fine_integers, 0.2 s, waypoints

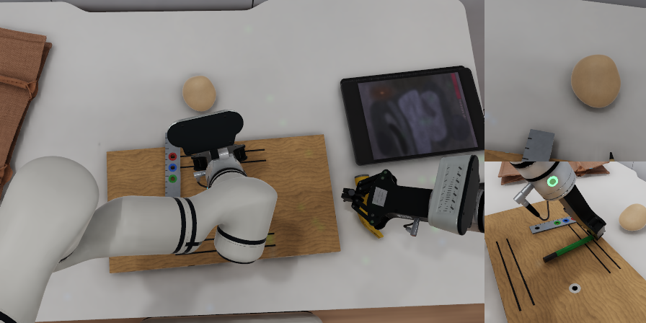R 292 -190 100, 26 71 -65, 94 -35 -1, 4. L 391 21 38, 52 11 -85, 21 -98 0, 9. Camera 150 13 853, 26 -4 -97, -3 -100 4
29202,-19020,9983,-20446,-14111,-9367,366,39115,2094,3825,-29544,-3129,-8445,948

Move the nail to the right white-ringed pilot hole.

29512,-18778,10358,-20351,-14079,-9501,0,39031,2126,3624,-29550,-3139,-8429,1929
